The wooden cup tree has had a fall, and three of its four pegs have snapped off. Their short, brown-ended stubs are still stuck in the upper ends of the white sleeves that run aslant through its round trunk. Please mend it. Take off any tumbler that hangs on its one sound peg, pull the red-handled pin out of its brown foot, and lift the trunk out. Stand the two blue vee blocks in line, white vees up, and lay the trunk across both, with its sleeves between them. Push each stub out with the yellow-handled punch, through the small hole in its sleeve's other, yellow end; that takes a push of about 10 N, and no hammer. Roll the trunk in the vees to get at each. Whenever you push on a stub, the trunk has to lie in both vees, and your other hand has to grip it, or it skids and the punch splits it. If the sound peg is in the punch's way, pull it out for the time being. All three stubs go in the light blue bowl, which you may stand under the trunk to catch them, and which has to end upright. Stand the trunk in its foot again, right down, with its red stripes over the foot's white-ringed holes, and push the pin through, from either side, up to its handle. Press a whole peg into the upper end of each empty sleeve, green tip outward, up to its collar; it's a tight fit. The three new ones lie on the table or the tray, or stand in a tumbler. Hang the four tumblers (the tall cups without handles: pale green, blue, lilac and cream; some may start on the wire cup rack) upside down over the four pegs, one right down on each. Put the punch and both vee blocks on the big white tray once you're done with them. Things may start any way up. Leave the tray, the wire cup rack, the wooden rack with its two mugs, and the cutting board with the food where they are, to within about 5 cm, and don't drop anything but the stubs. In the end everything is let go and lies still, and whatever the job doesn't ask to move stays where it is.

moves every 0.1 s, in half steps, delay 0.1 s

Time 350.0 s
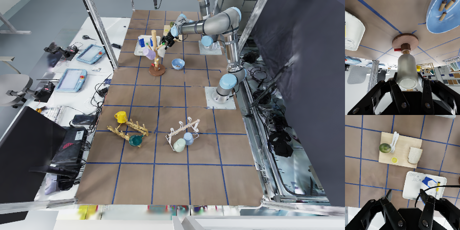C560 R457685678501600500516499401083 L479708544442552437571494430062

L498512494500498500513
L500508496500498500510
L500506498
L500504498
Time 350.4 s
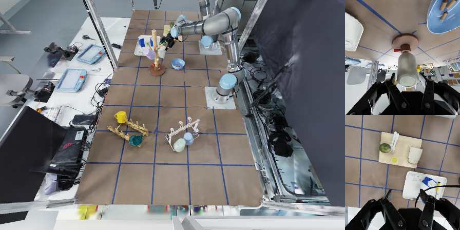C560 R457685678501600500516499401083 L479710543443552437571494430075

hold
hold
hold
hold
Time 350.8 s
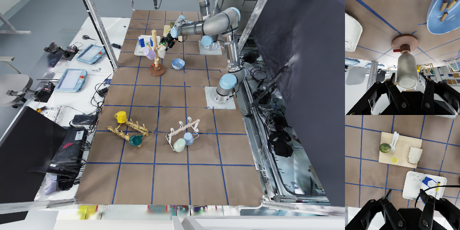C560 R457685678501600500516499401083 L479710542443552436572494431075

hold
L510488514
L523478525
L535454541
L546432553
L539398543
L529370531
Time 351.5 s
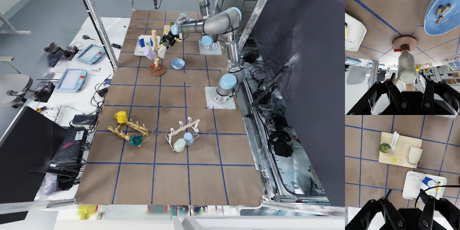C560 R457685678501600500516499401083 L482706546443552436572493431075

L519362519
L510360510
L506376504
L504394502
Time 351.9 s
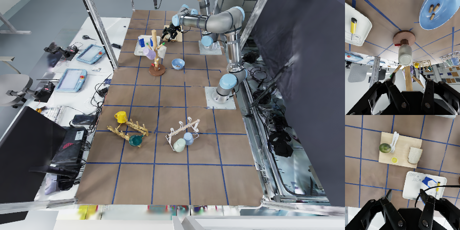C560 R457685678501600500516499401083 L485691549443552436572493431075

L504426502
L504452500
L502472500
L502486500
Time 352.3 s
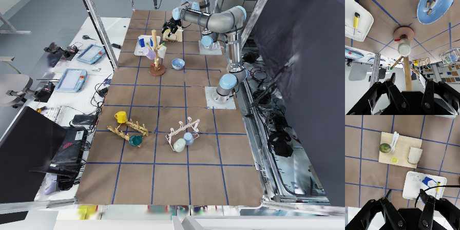C560 R457685678501600500516499401083 L485681550443552436572493431075

L502492502
L502494502
L502496502
hold
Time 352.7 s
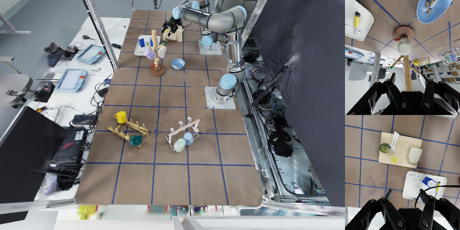C560 R457685678501600500516499401083 L485680550443552436572493431075

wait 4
L493484462504492498500
L486442366512470494500
L496388240526440489500
L499398256524444489500
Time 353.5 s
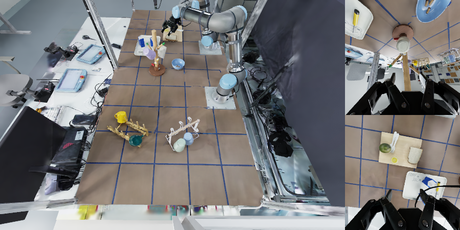C560 R457685678501600500516499401083 L485677544446554435574494433075

L506420308518454491500
L543398251526438491500
L540424307520450493500
L586394235528428493500
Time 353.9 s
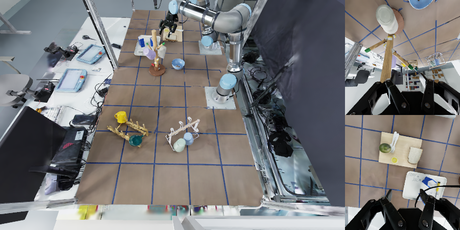C560 R457685678501600500516499401083 L485664516464562430588497452075

L576418294522442495500
L609410273526432495500
L610424309522440495500
L588446359516454498500
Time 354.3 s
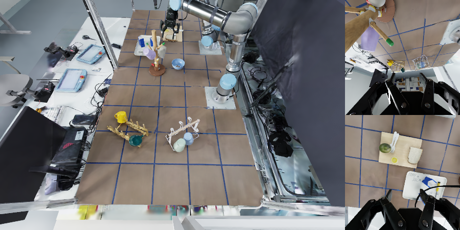C560 R457685678501600500516499401083 L495653488484570431597499477075

L561466410510470498500
L535482451506484498500
L517492475502492498500
L508498488
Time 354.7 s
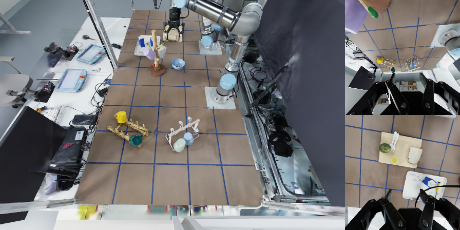C560 R457685678501600500516499401083 L503648475495574433600499491075

L504500494
hold
hold
hold
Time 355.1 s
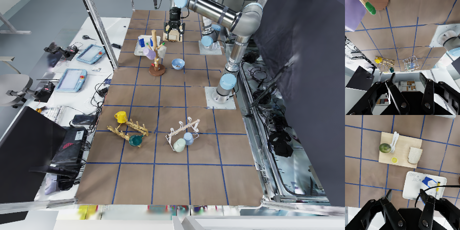C560 R457685678501600500516499401083 L504647474497574433600498493075

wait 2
L492502494502498500500
L475508473504490500500
L450514437510478500500
L423522392514462500500
L397528343520448501500
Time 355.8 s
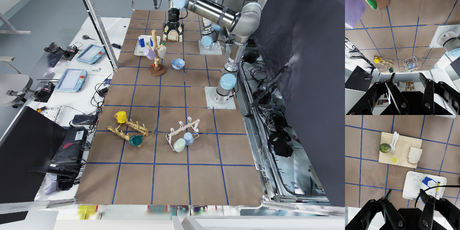C560 R457685678501600500516499401083 L501648471500575434600498497075

L380536292526434501500
L405530325520446501500
L404534289524440505500
L409538253526434507500
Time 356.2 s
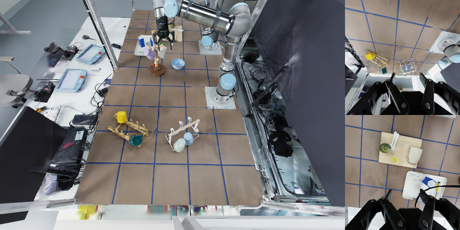C560 R457685678501600500516499401083 L489652450514581443598497520075

L430530296520448507500
L435534256522440509500
L448536225522436513500
L463530275518450511500
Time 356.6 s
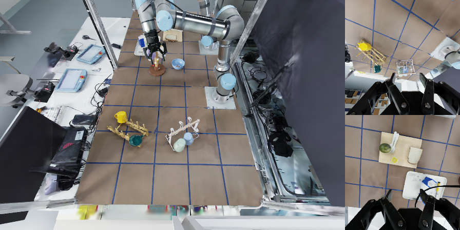C560 R457685678501600499516499401083 L480656423524586455590497543075

L476532251518446513500
L492532244516446514500
L498524296512458512500
L510524296512458512500
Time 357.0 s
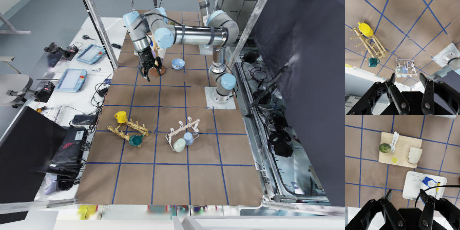C560 R457685678501600499516499401083 L476660393529591469578497563075

L517520319510464512500
L518516351508470510500
L513512394506480508500
L508506436504488506500
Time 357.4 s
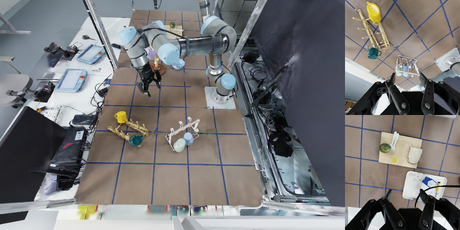C560 R457685678501600499516499401083 L478663372529593477567497574075

L503504466502494502500
L501502482
L500500492
L500500496
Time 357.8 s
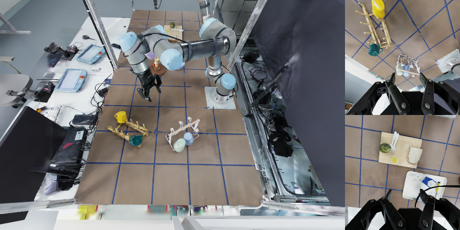C560 R457685678501600499516499401083 L478663366528594480564497576075

hold
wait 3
L506516484502494502500
L524554441504480508500
L556612380510458514500
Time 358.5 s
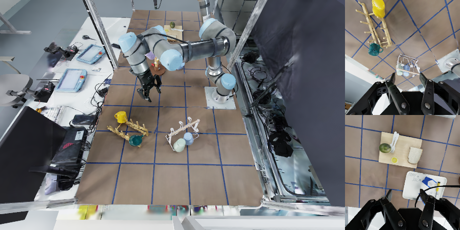C560 R457685678501600499516499401083 L478663365528594480564497577075

L599672323517436522500
L589648345513444520500
L627680322517430524500
L600634371511448518500
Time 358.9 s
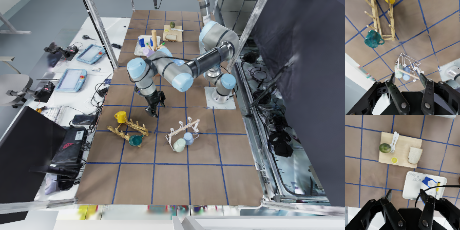C560 R457685678501600499516499401083 L487680348525596491547496588075

L636660356513436522500
L660672357513430526500
L633638388511442520500
L637634400509444522500
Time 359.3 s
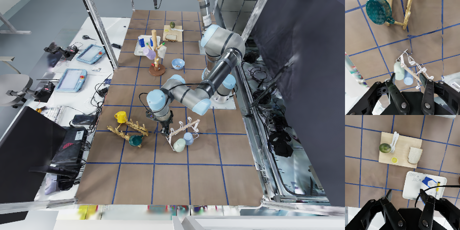C560 R457685678501600499516499401083 L502699330517598502523494597075

L612604427506456516500
L581572452504468512500
L551544470502480508500
L528522485500488504500
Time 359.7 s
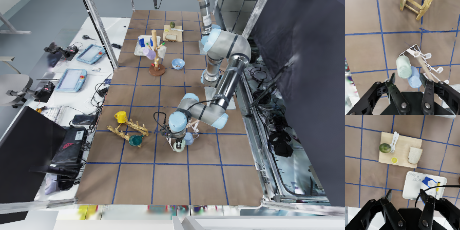C560 R457685678501600499516499401083 L516713320509599508504492600075

L514510494500494502500
L506502498
hold
hold
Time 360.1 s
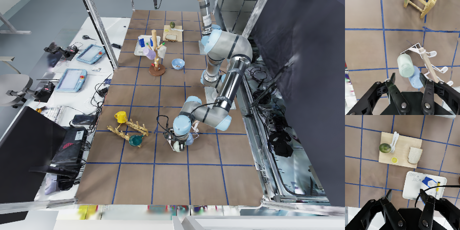C560 R457685678501600499516499401083 L519715319508599509501491600075

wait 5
L500506504500496506500
L498510506500492512500
L498522508498492514500
L500532508498492512500
L500540508498492510500
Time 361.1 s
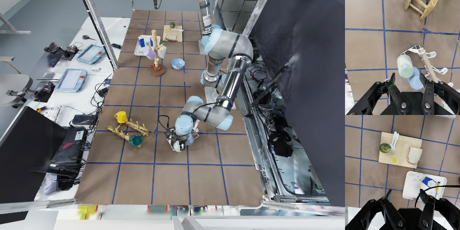C560 R457685678501600499516499401083 L519715319505600509499491600075

L500546506500494508500
L500540506500494506500
L500542504
L500544504
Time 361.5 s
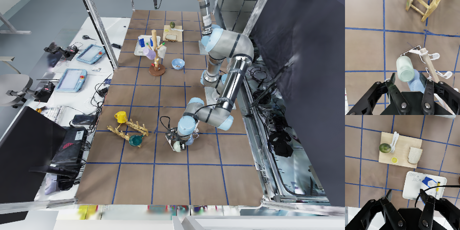C560 R457685678501600499516499401083 L518720320500600508496492600075

L500546504
L500540502
L500532502
L500524502
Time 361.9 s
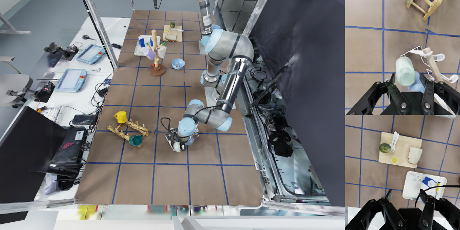C560 R457685678501600499516499401083 L518725321499600508496492600075

L500516502
L500512502500500500460
L500508500500500500460
L500506500500500500460
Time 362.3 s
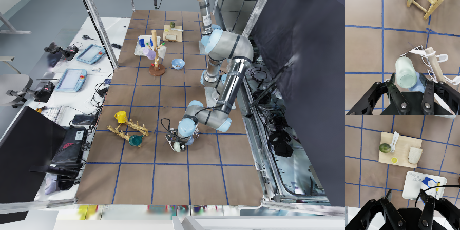C560 R457685678501600499516499401083 L518727321499600508495492600075

L500504500
L500504500502500500460
L500504500502500500460
L500502500502500500460
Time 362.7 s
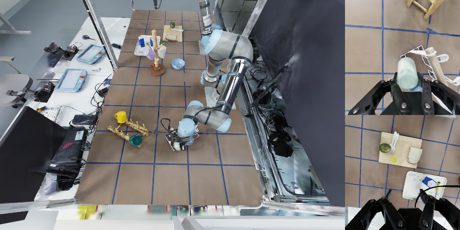C560 R457685678501600499516499401083 L518727321499600508495492600061

L500502502
L502502502
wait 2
L500478502
L498454502
L494410504
L490370502
L488346504
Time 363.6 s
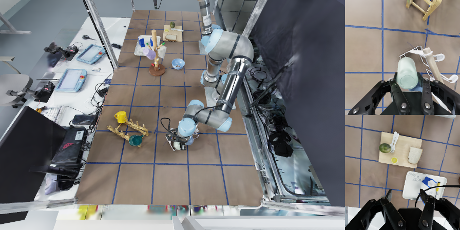C560 R457685678501600499516499401083 L518723321499600509495491599061

L488334504
L490350504
L490368504
L493390520
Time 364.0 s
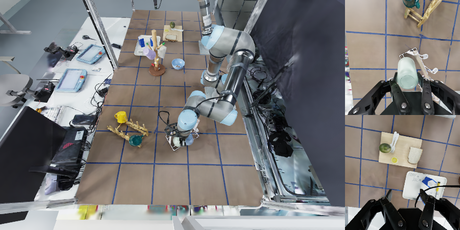C560 R457685678501600499516499401083 L517705321499600509495491599061

L493404534
L494400558
L492392578
L491378598
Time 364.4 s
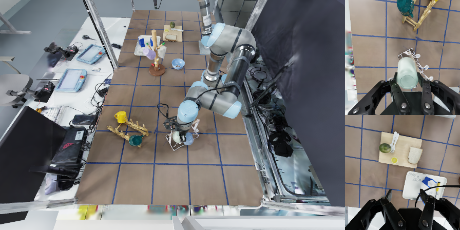C560 R457685678501600499516499401083 L516693325499600509495491599061

L491368610
L492362618
L493392592
L493390596
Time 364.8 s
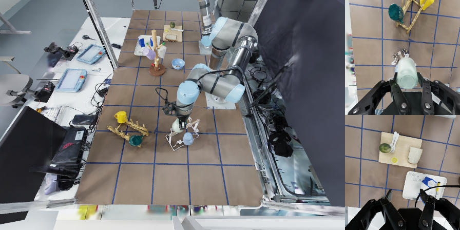C560 R457685678501600499516499401083 L515679337499600509495491599061

L493386598
L493374608
L493370612
L493372612
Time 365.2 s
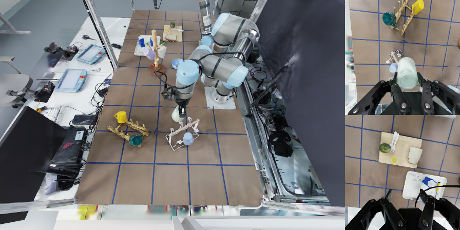C560 R457685678501600499516499401083 L514668347499600509495491599061

L495388598
L495404584
L498432560
L499456538
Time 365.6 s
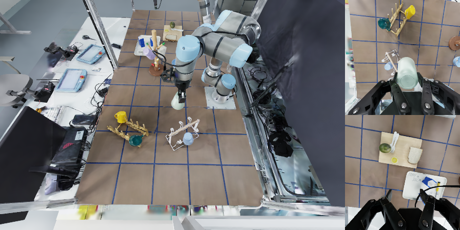C560 R457685678501600499516499401083 L513653361499600509495491600061

L501474522
L500484512
L500490506
L500492504
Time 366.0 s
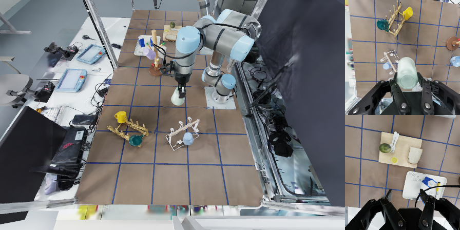C560 R457685678501600499516499401083 L513649364499600509495491600061

L500496502
hold
hold
hold
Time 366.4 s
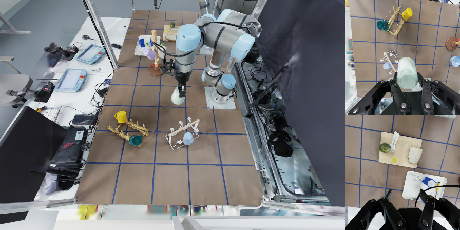C560 R457685678501600499516499401083 L513648365499600509495491600061

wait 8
L492502508498502502490
L469506535496508504490
L436512578492518510490
L402516635487528518490
L374522696485538526490
L358526756483548537490
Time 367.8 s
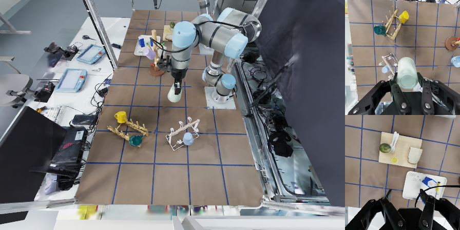C560 R457685678501600499516499401083 L506650372496600506502494600061

L388520715487540530490
L396522759487546536490
L432516694493534526490
L437520748493542534490
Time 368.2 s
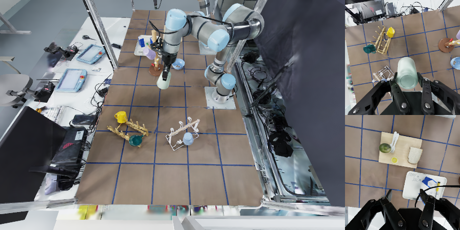C560 R457685678501600499516499401083 L491653400483599501520502598061

L455522799495550540490
L470518751497542532490
L493520794501548538490
L505514718503536528490
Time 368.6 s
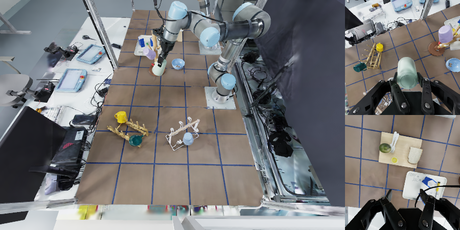C560 R457685678501600500516499401083 L484655431470595503537509593061

L528516753505542532490
L554516774509548536490
L551512723507540528490
L571514730509542530490
